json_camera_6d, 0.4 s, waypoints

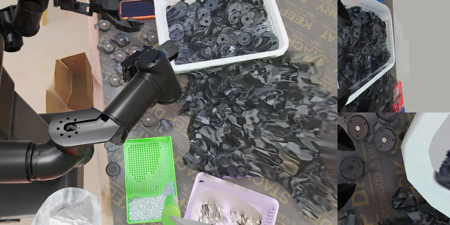R -74 -50 1127, -1 35 94, 67 70 -25, 54. L -55 -294 1034, 96 16 22, -7 93 -36, 94. Camera 1071, 0 -36 -93
{"right": {"position": [-0.074, -0.050, 1.127], "rotation": [0.739, -0.628, 0.242, 0.673, 0.697, -0.247], "gripper": 0.054}, "left": {"position": [-0.055, -0.294, 1.034], "rotation": [0.264, -0.328, -0.907, -0.071, 0.931, -0.358], "gripper": 0.094}}

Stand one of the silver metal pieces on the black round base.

{"right": {"position": [-0.067, -0.049, 1.102], "rotation": [0.740, -0.629, 0.237, 0.672, 0.693, -0.261], "gripper": 0.055}, "left": {"position": [-0.055, -0.294, 1.034], "rotation": [0.264, -0.328, -0.907, -0.071, 0.931, -0.358], "gripper": 0.094}}
